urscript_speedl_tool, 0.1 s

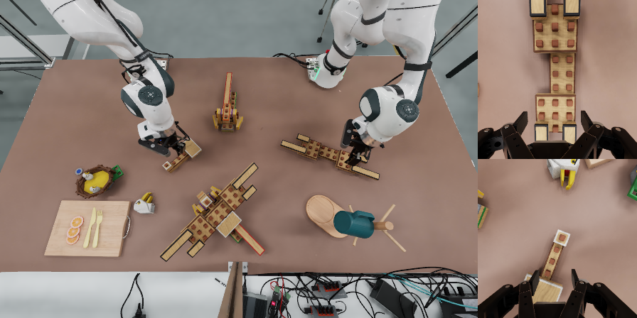R -316 822 342, -12 99 -10, -92 -8 38, 60. L 493 847 327, 1 100 -1, 37 1 93, 89. Camera 939, -2 94 34, 100 2 0

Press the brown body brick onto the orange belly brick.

speedl(in_tool([0.012, 0.002, 0.044, -0.02, 0.11, 0.62]), a=5) # right
rq_move(86) # right
speedl(in_tool([0.000, 0.000, 0.000, 0.00, 0.00, 0.00]), a=5) # left
rq_move(0) # left
